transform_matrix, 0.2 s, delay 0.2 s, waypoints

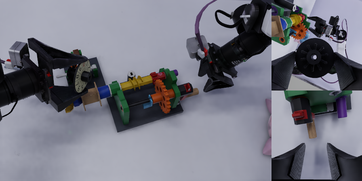R 369 -207 79, -13 61 -78, 98 17 -3, 43. L 312 102 195, 57 -76 -31, 41 -6 91, 75. Camera 3 12 706, 47 -5 -88, -1 -100 5
right matrix: -0.114 0.985 -0.131 0.369 0.770 0.171 0.615 -0.207 0.628 -0.031 -0.778 0.079; gripper: 0.043
left matrix: 0.710 0.413 0.570 0.312 0.645 -0.056 -0.762 0.102 -0.283 0.909 -0.306 0.195; gripper: 0.075

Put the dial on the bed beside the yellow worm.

right matrix: 0.218 0.973 0.077 0.387 0.693 -0.209 0.690 -0.185 0.687 -0.097 -0.720 0.108
left matrix: 0.587 0.089 0.805 0.358 0.809 -0.106 -0.578 0.059 0.034 0.990 -0.134 0.213; gripper: 0.035
